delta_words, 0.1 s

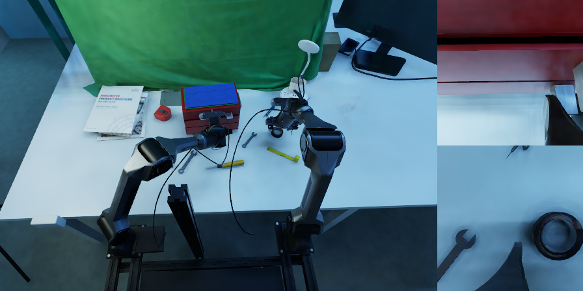R 264 856 638, -3 95 30, 100 3 1, 72. L -20 865 625, -9 74 67, 99 0 14, 16. Camera 914, 0 84 54, 100 0 0

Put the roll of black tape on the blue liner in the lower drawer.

R right 3 up 4 away 6 tipaway 2 ccw 1 tipright 1 close 1 L tipaway 0 close 7
